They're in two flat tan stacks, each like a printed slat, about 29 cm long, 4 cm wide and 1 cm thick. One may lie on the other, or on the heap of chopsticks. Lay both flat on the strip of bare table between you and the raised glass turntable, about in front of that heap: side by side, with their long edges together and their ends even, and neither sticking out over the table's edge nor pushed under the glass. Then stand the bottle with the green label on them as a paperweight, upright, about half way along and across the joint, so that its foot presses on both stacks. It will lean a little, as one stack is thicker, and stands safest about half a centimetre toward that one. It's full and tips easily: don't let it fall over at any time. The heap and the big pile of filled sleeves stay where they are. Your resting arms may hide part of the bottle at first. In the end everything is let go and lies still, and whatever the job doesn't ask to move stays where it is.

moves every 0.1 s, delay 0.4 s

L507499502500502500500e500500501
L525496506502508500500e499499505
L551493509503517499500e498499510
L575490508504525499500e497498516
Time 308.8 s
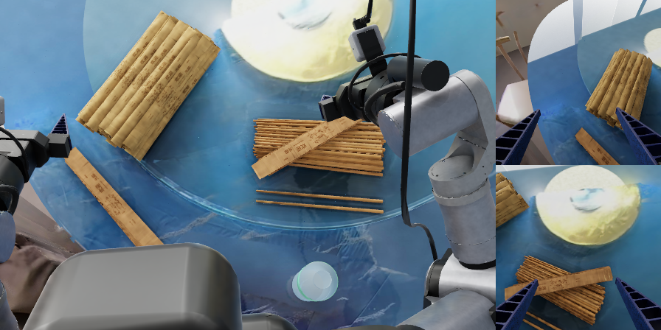C576 R544726339479583552593501536103e578694252 L410725327504558582600500495103e409721220

L593488502505530500500e496497520
L605488490506534500500e496496522
L612490475506538500500e496495524
L611496459505540501500e496493527
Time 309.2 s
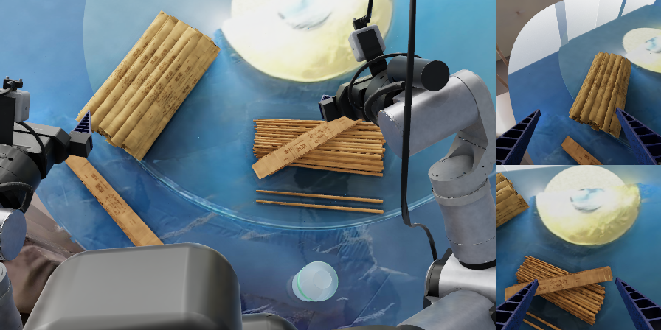C576 R544726339479583552593501536103e578694252 L430722330523554581596500473103e409720224

L604502444504541502500e496492527
L591509431502540502500e497490527
L574516423501537503500e496490525
L557523421500534504500e496489524
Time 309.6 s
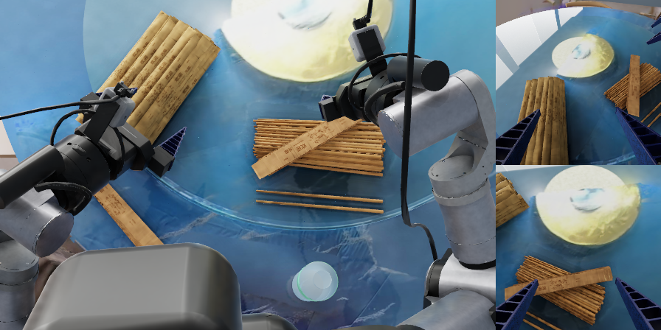C576 R544726339479583552593501536103e578694252 L476718322564547561568504426103e407718233

L540527423498531505500e497489522
L524529430497527505500e497489520
L513528440497522505500e497490516
L504525453497516505500e497492513
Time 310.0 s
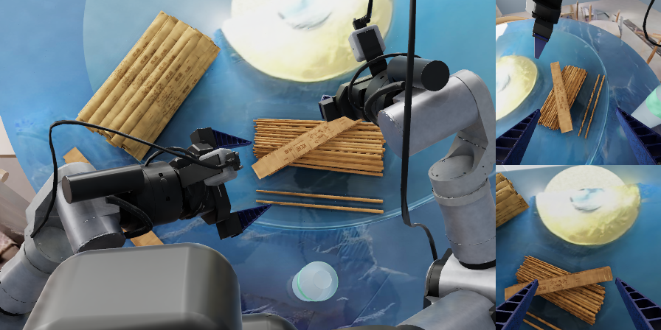C576 R544726339479583552593501536103e578694252 L511723291585549518517507402103e405714243

L500519466498512504500e498494510
L498512482499507502500e499496506
L499505494e499498502
L499502500
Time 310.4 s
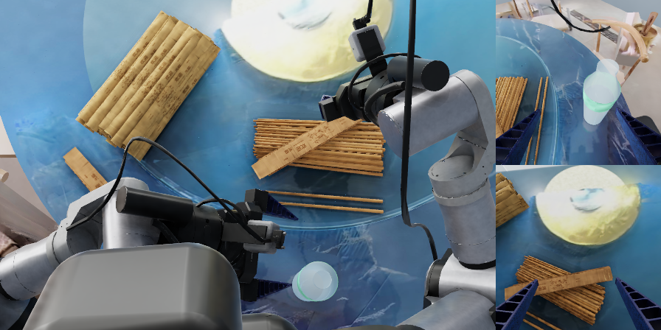C576 R544726339479583552593501536103e578694252 L519734265583554487484502401103e403711250

hold
hold
hold
L504504500
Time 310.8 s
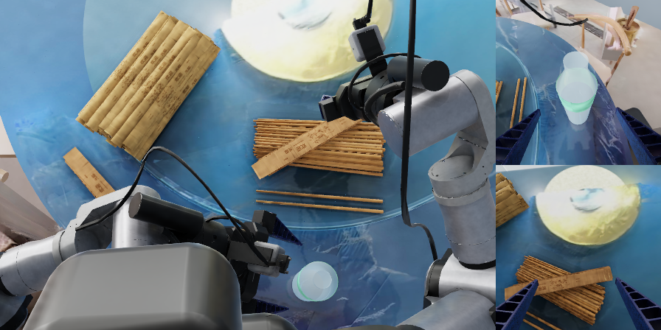C576 R544726339479583552593501536103e578694252 L518736260581555482477501403103e403710251

L508507499
L511507497
L511507497
L510506496
L510506496
L511507497e507498505
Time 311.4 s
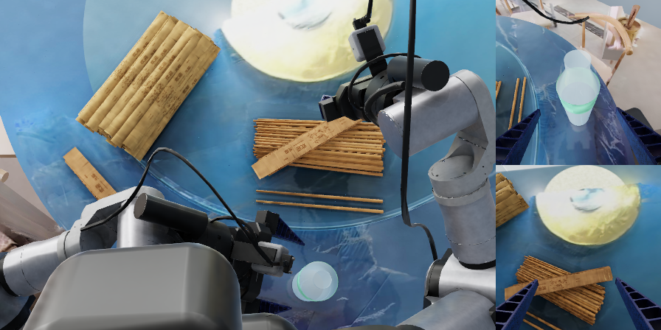C576 R544726339479583552593501536103e578694252 L521739260581556482478501402103e405710251

L510507497e507497507
L505504498
L506503498500500501500
L508504498
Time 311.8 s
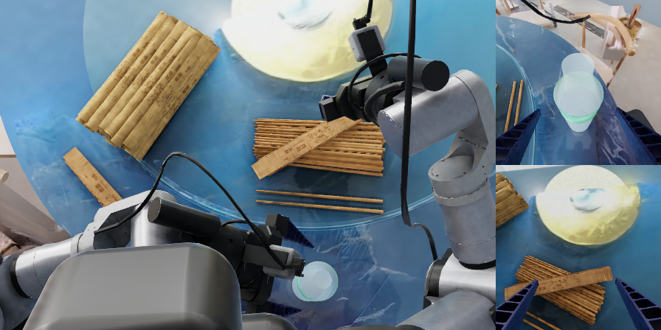C576 R544726339479583552593501536103e578694252 L525741259581555482478501403103e408711252

L507504497
L504502499e501496506
L504502499e501495508
L503504499
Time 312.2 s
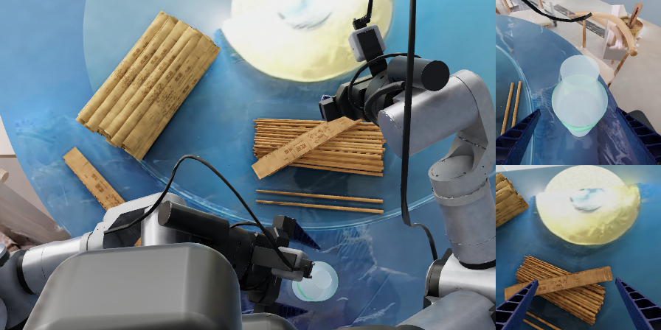C576 R544726339479583552593501536103e578694252 L528743258581556482478501403103e409710253

L504505498
L505503498
L504501498
L502500499e501497504
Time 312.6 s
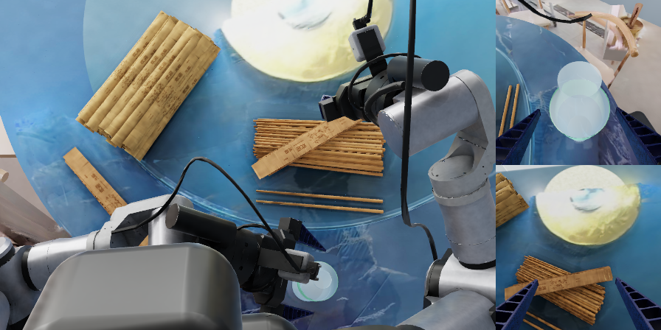C576 R544726339479583552593501536103e578694252 L529744258581556482478501403103e411709255

Le500497504
hold
hold
hold
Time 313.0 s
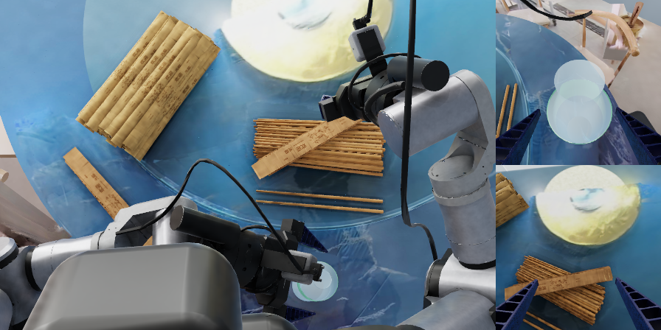C576 R544726339479583552593501536103e578694252 L531745258581556482478501403103e412709255

L500501500499500500460
L500501500499500500460
L500500501500500500460
L500499500501500500476
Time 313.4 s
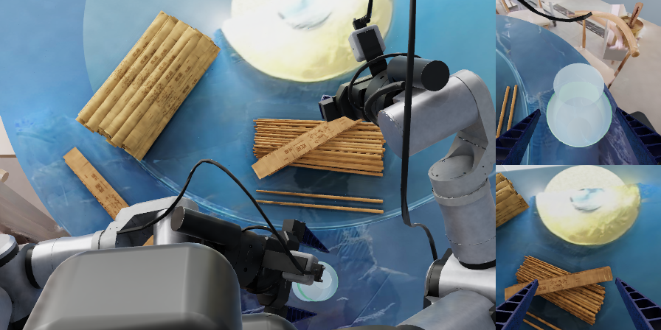C576 R544726339479583552593501536103e578694252 L531745258581556482478501403103e412709256

L500500500500500500485
L500500500500500500485
L500500500500500500485
L499487501
